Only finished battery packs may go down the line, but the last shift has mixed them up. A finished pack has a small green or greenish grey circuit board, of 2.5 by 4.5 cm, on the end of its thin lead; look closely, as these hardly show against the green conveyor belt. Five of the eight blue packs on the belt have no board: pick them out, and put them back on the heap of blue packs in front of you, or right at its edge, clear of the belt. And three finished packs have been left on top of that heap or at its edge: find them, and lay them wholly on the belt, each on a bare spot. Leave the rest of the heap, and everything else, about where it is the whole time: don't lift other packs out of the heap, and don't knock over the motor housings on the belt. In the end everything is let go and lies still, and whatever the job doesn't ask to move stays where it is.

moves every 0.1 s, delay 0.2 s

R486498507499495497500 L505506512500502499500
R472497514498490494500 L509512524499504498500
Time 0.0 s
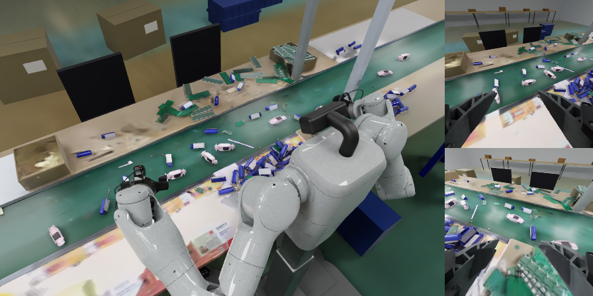C549 R614734503437560549561499579079e655716400 L441704394488560579599498517079e499692290

R455491518497481489500 L517521542499508496500
R445488518495474485500 L521527553499510494500e465487518
R450484510496471482500e518447581 L526530557497512495500e457477522
R459484501496471482500e512439573 L527532555494513497500
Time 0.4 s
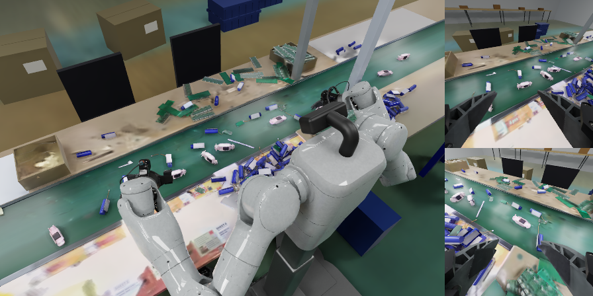C549 R597732509437572529539497592079e659708417 L446711410498560580599493507079e490689295

R471485490496470482500 L534527549490519500500
R476483485496469483500 L538523543487524503500
R481480480495470486500 L536515529485527507500e468494554
R483478475494470488500e487440539 L541509524483532508500e475512563
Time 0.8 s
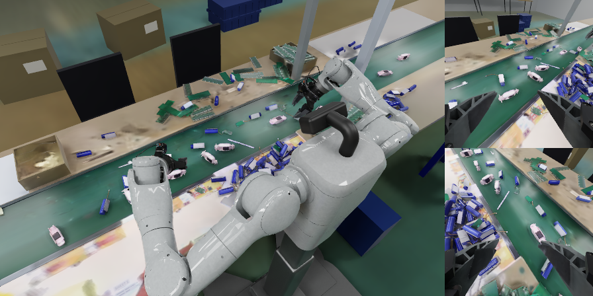C549 R583727504451587497495501600079e660687443 L459721429517568571598491485079e473679308

R491479472494470489500 L544499519483536509500e477508568
R495479465492467488500e482419529 L544492514483538509500e478497569
R500480467491470490500e480421523 L540487506484538507500e481486564
R505480469491473490500e478423518 L534485499486535504500e487481555
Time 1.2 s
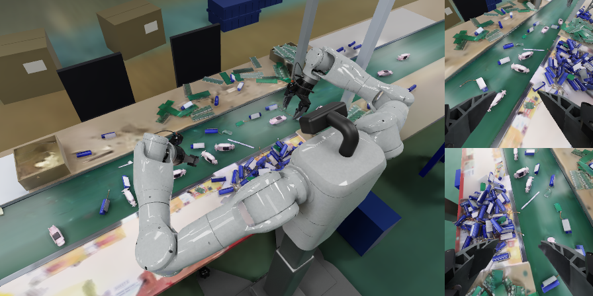C549 R576722492466590474460511591079e654670456 L474724434535582545585492448079e465678327

R509483481494481492500e483438511 L528486495489530501500
R510487493498490494500e490454505 L526488492490528499500
R509491502501497497500e496471500 L519491492492522499500
R504495504 L510493492494517500500
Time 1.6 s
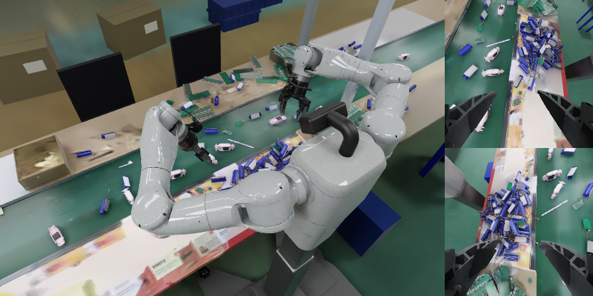C549 R577718484480589459442523578079e650654460 L488718432548587511552481417079e461670346

R500498502 L504497495497508501500
L499500498
hold
hold
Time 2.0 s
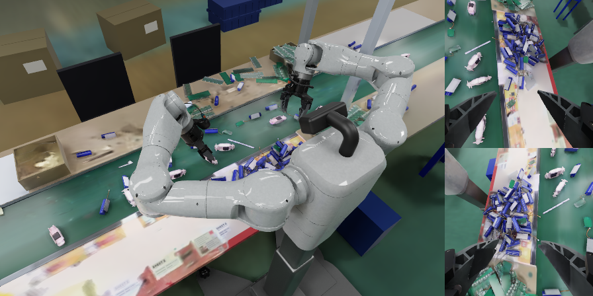C549 R578717485481590460442522578079e649649460 L491716430548588499540477411079e459659352

hold
R499507496505495500465 L501512501501503504465
R499514492510491499465 L503523502503506508465
R499523484515485498479 L509539503504511513478
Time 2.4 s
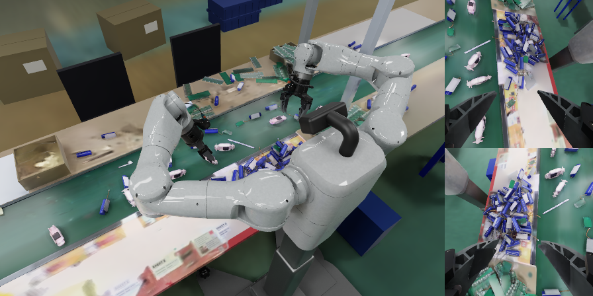C549 R577718485482591463440519577066e650649460 L490718430546589500540479411066e460659352

R498529480519480498500 L511549504505514518500e502501512
R498531476519478496500 L515553503504516519500e503502518
R499530476518478494500 L513552502503516519500
R499524480514482495500 L512541501502512514500
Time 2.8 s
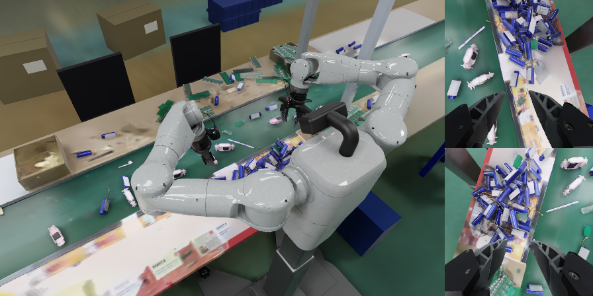C549 R576729479492599485422503562045e651649459 L493736433522597501527495404044e460661356

R498519482509487496500 L510531499500509510500
R499510490504494497500e494495503 L505516499500505505500
R500504495e496495501 L504506498
hold
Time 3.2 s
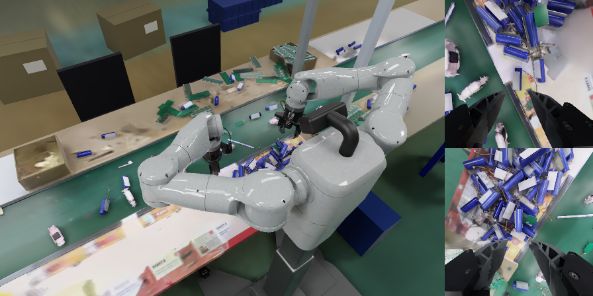C549 R576737473500600499412500547045e650649460 L496749434507600501514500401044e462663362

hold
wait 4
R498513495501500500492 L507513500499499500493
R495526490501500500492 L514526500499499500493
R498530489 L512529498
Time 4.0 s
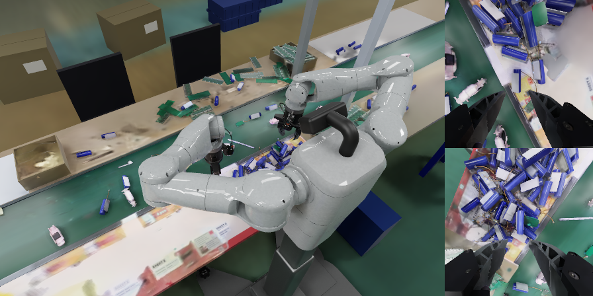C549 R575738474499600501412499547042e648649461 L497750434507600502515501401041e462664363

R501526494 L505525498
R502521498 L501521500
R502518498 L502518500
R501511499 L501510500
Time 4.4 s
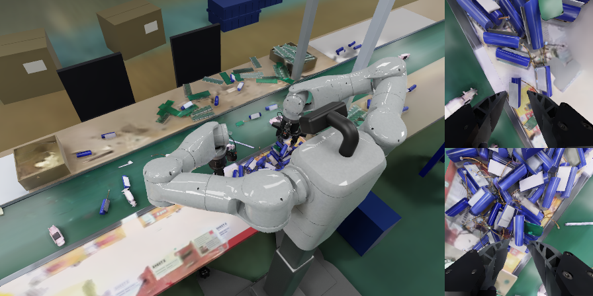C549 R574748471500600501412500547038e646652462 L500761434507600501515500401038e463669366

R501504499 L500504499
hold
Re503504499
R501500499500500500463 L500500500500499500462
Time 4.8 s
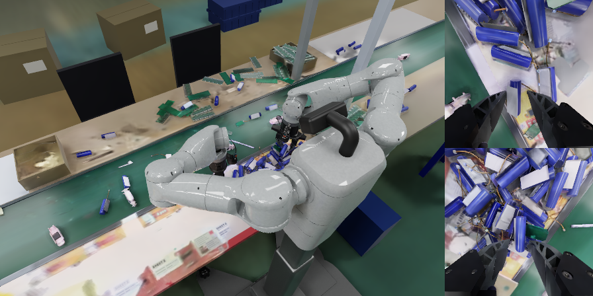C549 R575751471500600500412500547038e645653463 L500763434507600501515499401038e464670366

R501501499499500500463 L500500500500499500462
R501500499499500500478 L500499500500500500477
R501500500500500500482 L500499500500500500479
R501491500500500500482 L499488500500500500479
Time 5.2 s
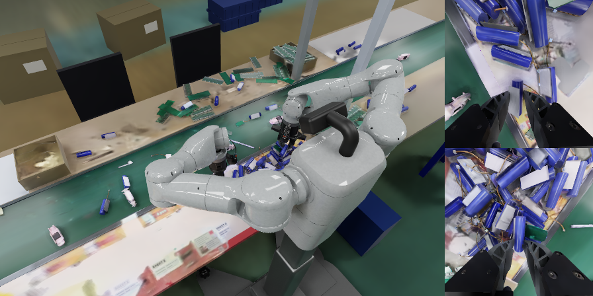C549 R574751471500600500412500547020e645653462 L500763434507600501515500401022e464670366

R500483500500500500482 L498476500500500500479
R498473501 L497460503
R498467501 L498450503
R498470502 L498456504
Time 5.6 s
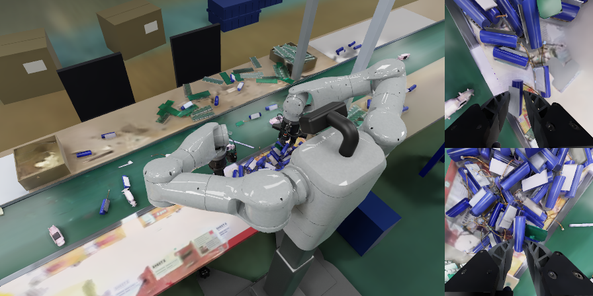C549 R575745470501600499412501547020e647652462 L500755433507600499515498401022e463666365

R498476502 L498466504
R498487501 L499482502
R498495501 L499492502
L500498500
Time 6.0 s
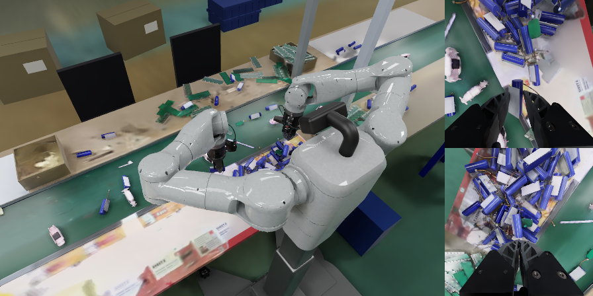C549 R575736471500600500412500547000e649650461 L499742434507600500515499401022e462661363

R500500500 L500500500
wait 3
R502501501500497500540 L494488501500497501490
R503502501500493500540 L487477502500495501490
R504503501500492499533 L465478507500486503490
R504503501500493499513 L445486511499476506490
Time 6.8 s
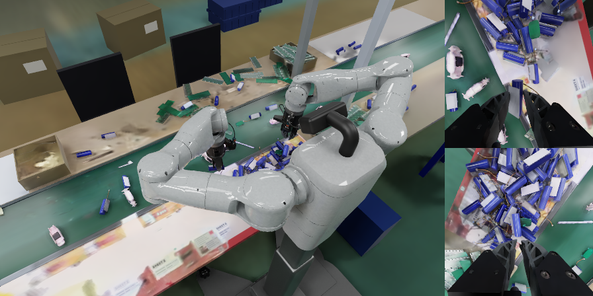C549 R575736471500600500409500542031e649649460 L497738433506600500518499402022e461659362

R504503502501493500500 L434495511499472507490
R504503502501493500500 L433500510500472507490e500491500
R502502501500496500500 L432503509501471507490e501493503
L431502510501471508490
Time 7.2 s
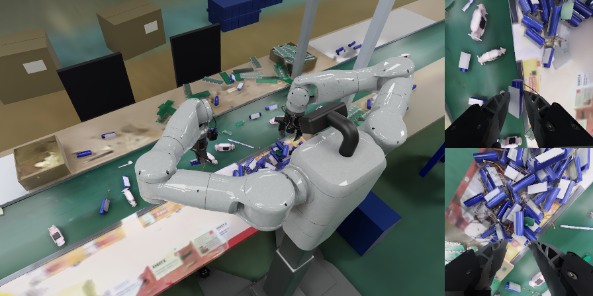C549 R577737471501600501405500532044e650650460 L473735437498600500553501415022e461656362

L433503510502471507490
Re498493500 L434504510502472507490
Re498492500 L437513509503473506490
L441521510504474506490
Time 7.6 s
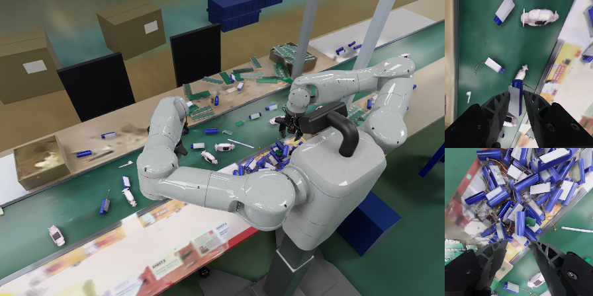C549 R577738471500600500405500531044e650649460 L445737441487599499582510443022e462657365

L460538505502482504490
L478550503501491501490
L493544500500496499490
L498530499
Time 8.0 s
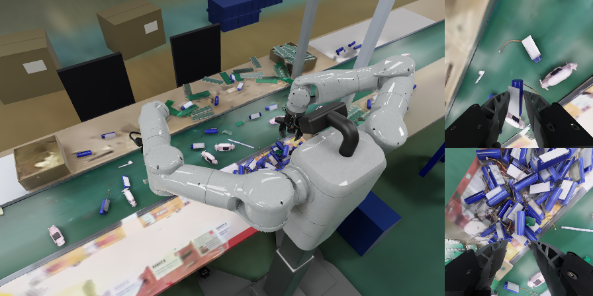C549 R577737472501600501405500531044e650648460 L427750444481598499592517466022e465665372

L501520501
L501517501
L501509501
L501503501
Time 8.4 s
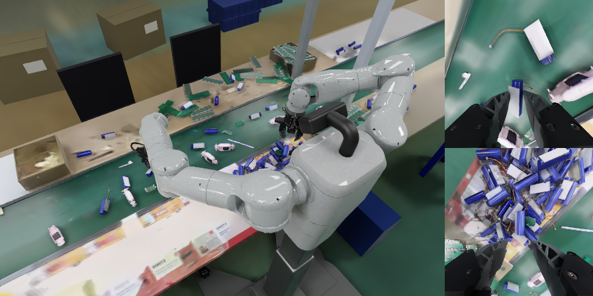C549 R577737472500600501405500531044e650648460 L427760443482598498593517468022e468671375

hold
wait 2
L500499502
hold
hold
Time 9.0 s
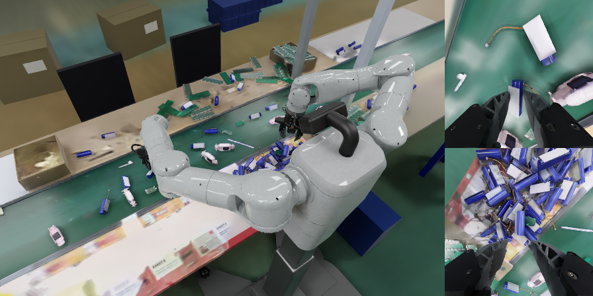C549 R577737472500600501405500531044e650648460 L427761444482598498593517468022e468672376

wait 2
R499510496500500500494 L500499500500501500520
R498520493500500500494 L500499500500500500520
R500523492 L503487500501499500516
R501521494 L505474501502498500500
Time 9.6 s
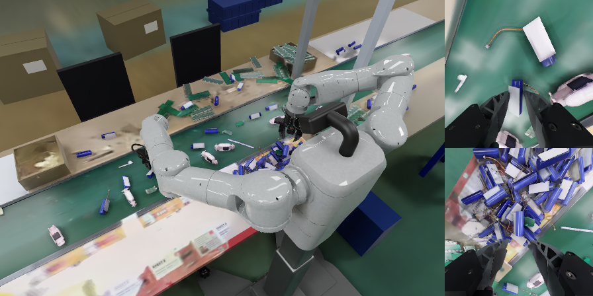C549 R576741471500600501405499531039e649648460 L427761444482598499593517468039e468672374

R501519497 L515468509511492497500
R501517498 L524469514519486495500
R502515499 L527483514522484492500
R502514500 L526491512523480491500e488494459
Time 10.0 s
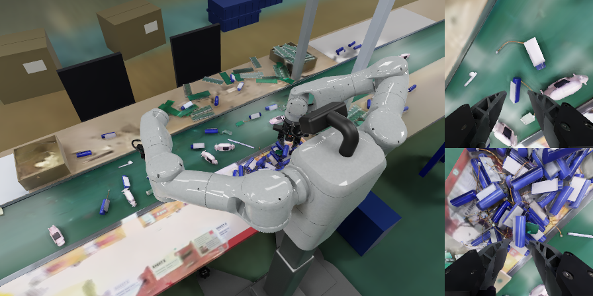C549 R576748469500600501405500531038e647651462 L432751448486598510597516480041e464669367

R501508500 L527500509524476488500e492512455
R501503499 L531505511525477486500e496522457
L525507508519483488500e499518468
L517507504511490491500
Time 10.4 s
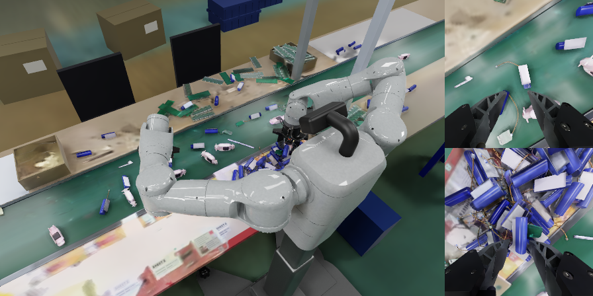C549 R576752469500600501405500531038e645652462 L442749454492592539599504511041e461669356

L508503503505496496500
L502502499
hold
hold
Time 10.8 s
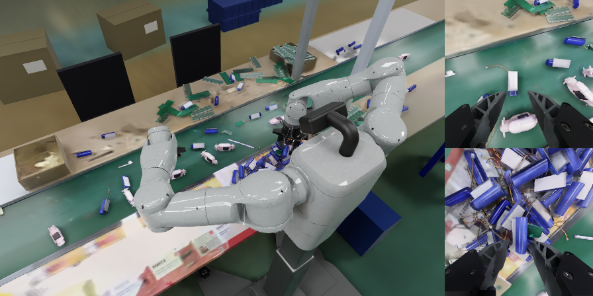C549 R576752469500600501405500531038e645652462 L446751455496588547598495519041e461673349

R500500500500500500462 L497503503495500501500
R500500500500500500462 L495507507489500501500
R500500500500500500477 L494511512489500501500
R500499500500500500481 L492516512490499501500
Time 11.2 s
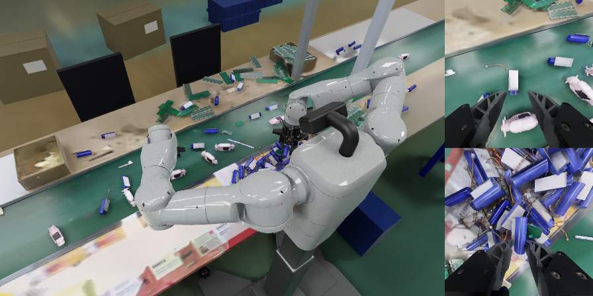C549 R576752469500600501405500531021e646652462 L445752456495592540598497519041e462673355

R500491500500500500481 L493520510491499500500e510494538
R500483500500500500481 L495521510493500500500e511493536
R499473501 L492518505496500502500
R499467501 L494515502
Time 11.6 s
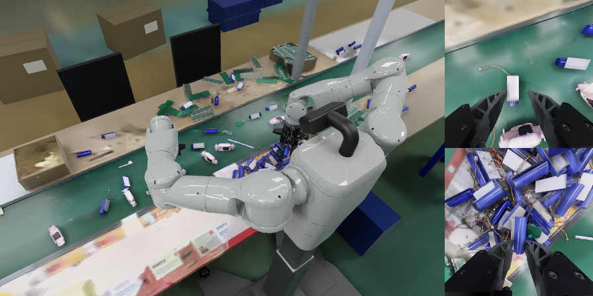C549 R576749469501600501405501531021e647651462 L444759461496596529598498519041e465673368

R498470502 L498509500
R497476502 L500505499
R498487501 L500502499e500493505
R499495501 Le500492504
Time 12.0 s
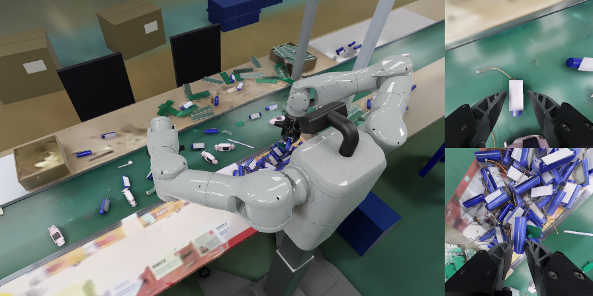C549 R576738469501600501405501531021e649648460 L443763462494596528598500520041e467672373

L498500499
hold
hold
hold
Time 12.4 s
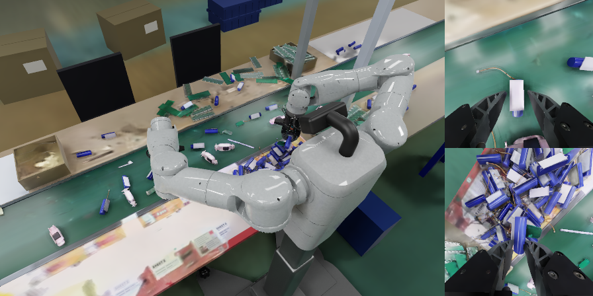C549 R576737469500600501405500531021e649648460 L443763462494596528598500520041e467671373

hold
hold
hold
hold
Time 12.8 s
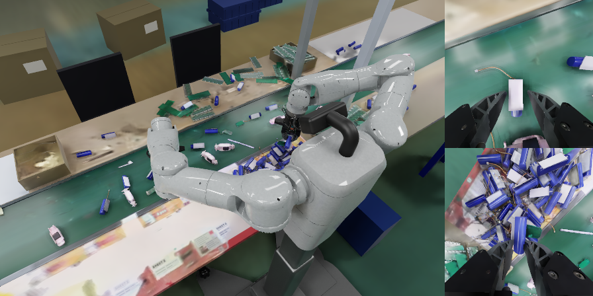C549 R576737469500600501405500531021e649647460 L443763462494596528598500520041e467671374

hold
R497500509501504501490 L500500500500500500460
R494500518502507502490 L500500500500500500460
R490501528503511503490 L500500500500500500474
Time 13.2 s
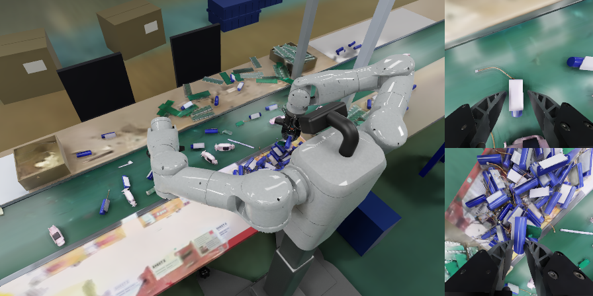C549 R576737470500600501406500533021e649647460 L443763462494596528598500520027e467671374

R488501532503512503490 L500499500500500500481
R487501538503514504490 L501485498503500499481e493485490
R485502541503516505490 L501470495507500498481e486478476
R486506543503517505490 L500450489507502500490
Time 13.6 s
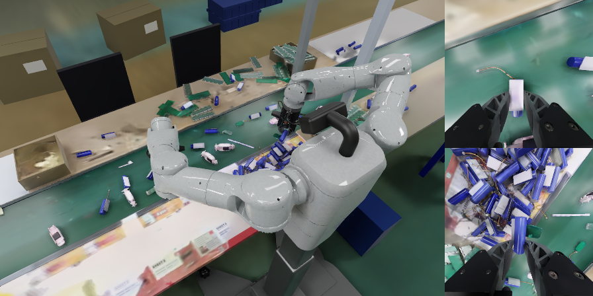C549 R571737483496600505413494548021e646648462 L444761462496595530598498520020e465668370

R486510543503516505490 L507438485506503500490
R488518537502514504490e485517508 L527443481505511500490
R489523530502512503490e485520507 L543455475503518501490
R492533520501509502490 L558476469501523502490
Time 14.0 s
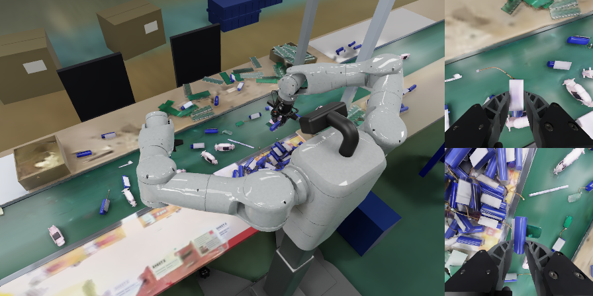C549 R566740500490599511427485566021e641651464 L447740456498593537599497513020e461660357

R494538515500506502490 L563490467501526503490
R498532507500503501490 L567498465499527503490
R500523502 L566498466499527503490
R499518500 L566497465498527503490
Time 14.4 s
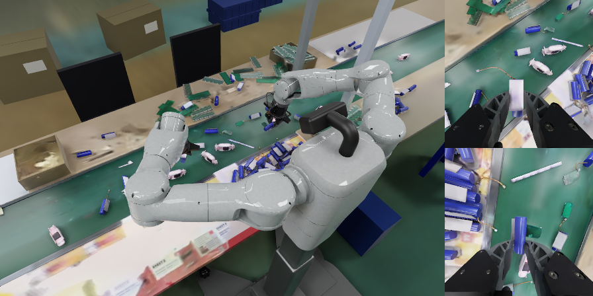C549 R563752506488598513434482573021e636657466 L471734443507593537598501478020e459655343

R500517500 L565498465498527503490
R500515500 L565498465498527502490
R500513500 L565498465498527502490
R499508499 L563503466498527501490
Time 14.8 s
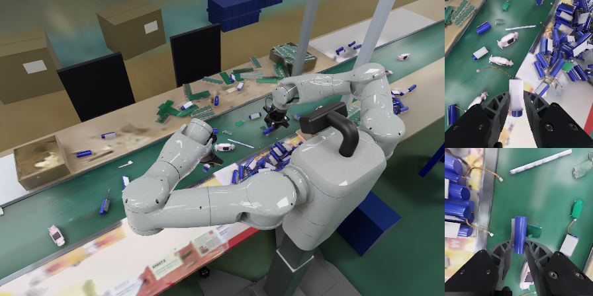C549 R563758506488598513434482573021e634660466 L497734429516594530582504443020e459653339

R500504499 L563509466498527501490
L546534475497519501490
L531555483496512500490
L514558489494505500490
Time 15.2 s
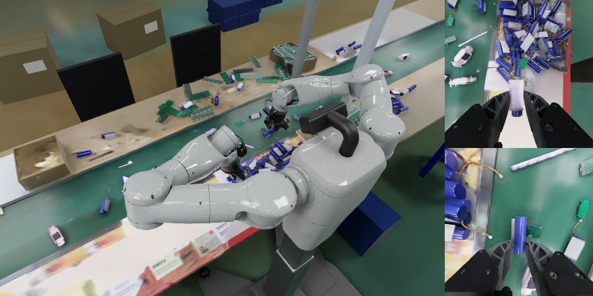C549 R563760506488598513434482573021e634661467 L520739418523595521557505418020e459653344

L505550494495501500490e503515527
L500535499
L500525497
L500512499
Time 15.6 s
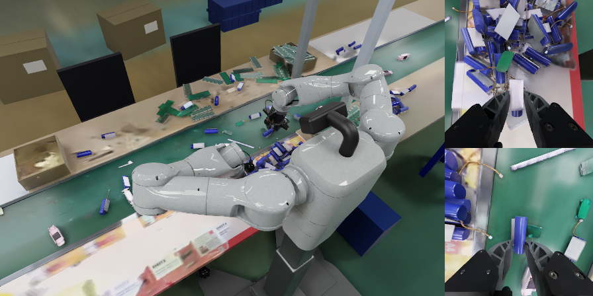C549 R563760506488598513434482573021e633661467 L523758416524596515554500416020e460658354

L500505498
hold
hold
hold
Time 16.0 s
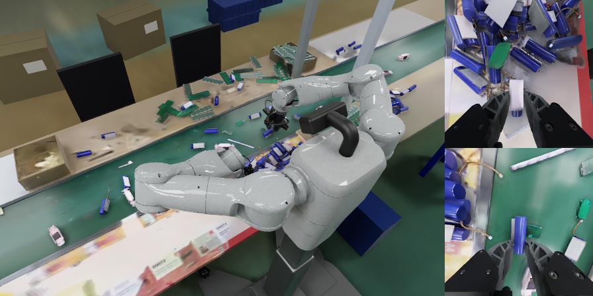C549 R563760506488598513434482573021e633661467 L523761415524596515554500416020e460660356

hold
R500500500500500500520 L500500500500500500514
R500500500500500500520 L500500500500500500513
R500492500500500500516 L498485499500500500511
R501484499 L496471497
R505474499500503500500 L488451498501502501500
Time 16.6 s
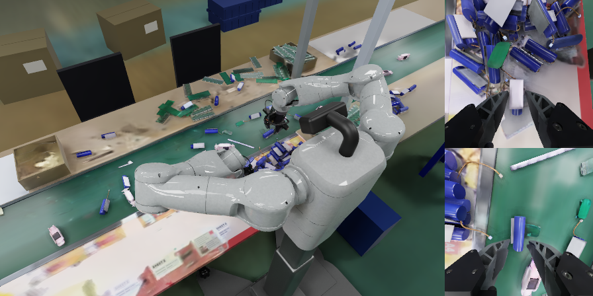C549 R563760506488598513434483573039e634660466 L523760414524596514554499416032e460658353

R508468500500505501500 L482438498502504502500e500464468
R513461503499510503500 L461449505506512506500
R519458505499515504500 L443465507508520509500
R524469509499521505500 L431485508508522510500
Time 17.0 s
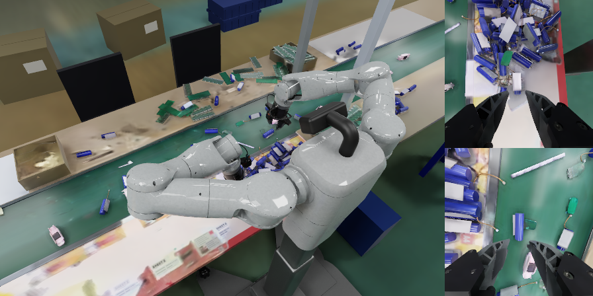C549 R567748506489599513440483578039e640657465 L515740414522596515544504410032e460649343

R527484510498524506500e527506488 L428496510508524511500
R529493511497525506500e525510487 L427502508506524512500
R530497510497525506500 L427502509506525513500e501510486
R530499511497525505500 L428503509505525513500e500512490
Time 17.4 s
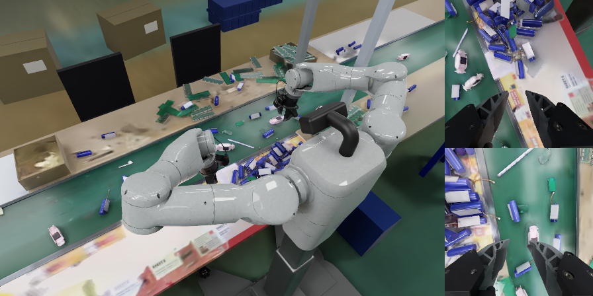C549 R577740510486598514470482594039e650656460 L487737417514597520506519402032e461644333

R530500511497525505500 L430503509505525512500
R530500512497525506500 L429502509504525512500
R531500512497525506500 L428503509504525513500
R531501512497525505500 L428504509503525513500
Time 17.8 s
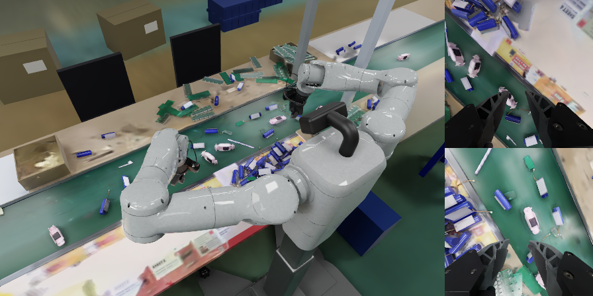C549 R588740514484597516507485599039e657658456 L459737421504597524463524410032e461647332

R530501512497524505500 L429504507502524513500e497509514
R530504512496524506500 L428503508501524514500e497511518
R530507513496525506500 L430503510501524514500
R527511512497522505500 L432507511500524514500
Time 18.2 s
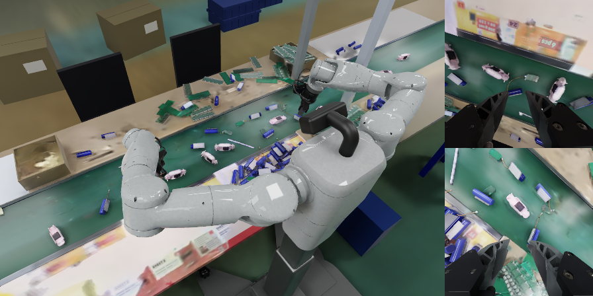C549 R600740519481597517542492591039e662660452 L429739425495596528427515433032e460648338

R523514510497519504500 L433512510500523513500
R516519508498513503500 L453520508499515509500
R510522507499509502500 L470528505499507505500
R504514503499504501500 L487519502499502502500
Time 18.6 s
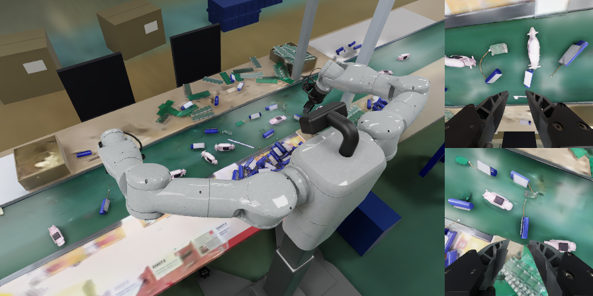C549 R609746524480596519565499576039e664661450 L406743430487594532409502459032e459652349

R501505500 L495507499
hold
hold
hold
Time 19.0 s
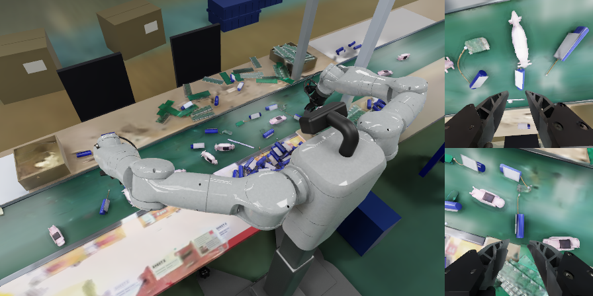C549 R610749524480596519568500574039e661663452 L403748430487594531408500460032e460655355

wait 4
R492507507496500496500 L496511497499500502510
R484515514492500491500 L493523494498500505510
R482523515493500492500 L494530496498500504506
R488528512496501496500 L495531501
R497527507498501498500 L496525503
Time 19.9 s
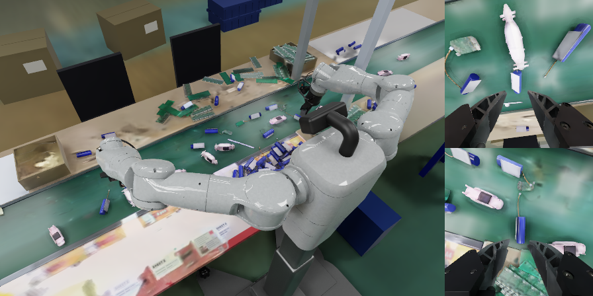C549 R605755528488599511567500574039e653665458 L400755430482594530408495461041e460658357

R499522503 L496520502
R501511501 L498510502
R501504499 L500504500
hold
